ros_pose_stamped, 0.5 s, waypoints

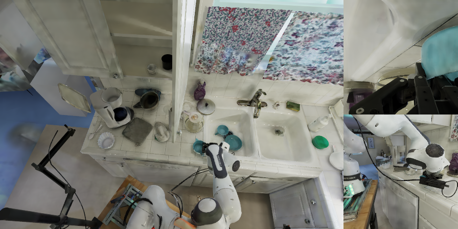R 582 -70 235, 37 66 -65, -83 55 9, 7. Camera 5 -142 1517, 45 27 -85, 52 -85 0
pose: {position: {x: 0.5825, y: -0.0705, z: 0.2351}, orientation: {x: -0.413, y: 0.809, z: 0.233, w: 0.347}}
gripper: {position: 0.0073}

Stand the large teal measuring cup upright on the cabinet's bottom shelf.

pose: {position: {x: 0.5801, y: -0.0650, z: 0.2639}, orientation: {x: -0.402, y: 0.811, z: 0.238, w: 0.351}}
gripper: {position: 0.0001}
